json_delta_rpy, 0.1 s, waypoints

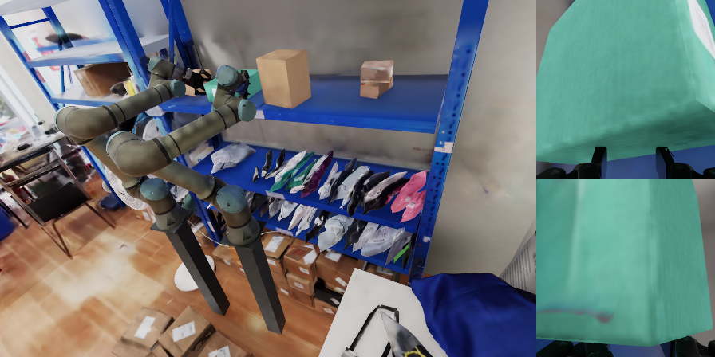R 479 -134 50, 85 22 -47, 50 -9 86, 44. L 521 83 49, 48 -64 -60, -70 13 -70, 44. Camera -687 -790 470, 70 40 -59, 36 -91 -19

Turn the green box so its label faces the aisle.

{"right": {"position": {"x": -2.1, "y": -15.8, "z": 1.1}, "rotation": {"roll": -0.1, "pitch": 0.1, "yaw": -0.2}, "grip": 0.49}, "left": {"position": {"x": 1.9, "y": 8.5, "z": 2.2}, "rotation": {"roll": 0.0, "pitch": -0.3, "yaw": 0.0}}}
